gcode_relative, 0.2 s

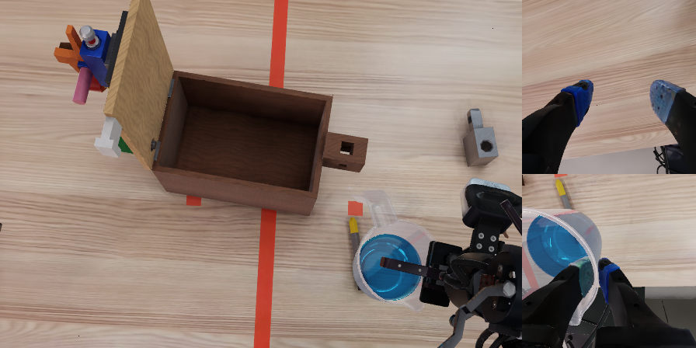R 200 -185 129, 18 11 -98, -14 -98 -14, 3. L 262 322 203, 49 -1 -87, -25 -96 -13, 48. Camera 128 1 819, 24 1 -97, 6 -100 0

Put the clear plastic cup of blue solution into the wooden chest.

T1 G91 G1 X12.7 Y8.9 Z21.9 A-0.2 B0.1 C7.6 S0.0
T2 G91 G1 X0.0 Y0.0 Z0.0 A0.0 B0.0 C0.0 S49.2
